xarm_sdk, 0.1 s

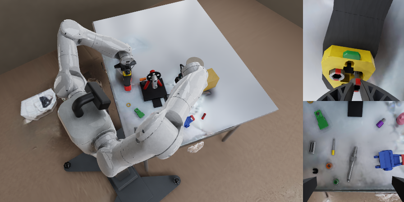R 391 -122 334, -5 21 -98, 94 -32 -12, 89. L 376 396 95, 6 32 -94, -95 32 5, 17. Camera -6 -449 1199, 30 41 -86, 81 -59 0
right.set_servo_cartesian([391.3, -122.3, 334.2, -173.0, -10.5, 70.1])
right.set_gripper_position(843)
left.set_servo_cartesian([375.7, 395.7, 94.5, 177.2, 19.1, -109.4])
left.set_gripper_position(157)

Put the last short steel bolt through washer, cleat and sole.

right.set_servo_cartesian([391.4, -122.2, 334.1, -173.1, -10.5, 70.1])
left.set_servo_cartesian([374.4, 396.5, 93.5, 177.7, 18.9, -113.2])
left.set_gripper_position(0)
